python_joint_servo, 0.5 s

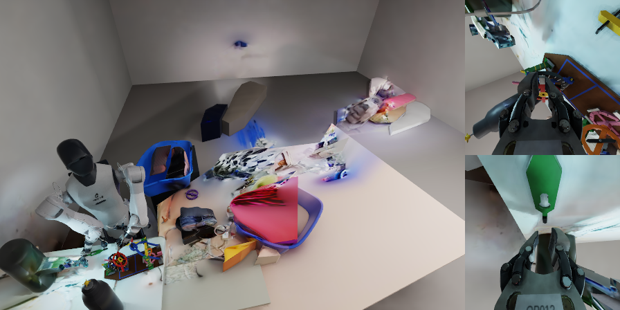R joints -143 95 118 -118 32 0 60, 247 -205 99, -11 -53 -84, 98 -19 -1, 21. L joints -34 -81 73 -100 67 26 30, 406 9 183, 3 -76 -65, -13 65 -75, 11. Camera 1532 217 1658, -66 42 -62, 53 85 0
right.servo_j([-2.489, 1.659, 2.068, -2.058, 0.564, 0.009, 1.049])
right.gripper.move(0.021)
left.servo_j([-0.600, -1.414, 1.269, -1.750, 1.162, 0.455, 0.516])
left.gripper.move(0.011)

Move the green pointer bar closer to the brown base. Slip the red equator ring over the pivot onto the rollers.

right.gripper.move(0.022)
left.servo_j([-0.582, -1.431, 1.259, -1.744, 1.158, 0.458, 0.498])
left.gripper.move(0.000)
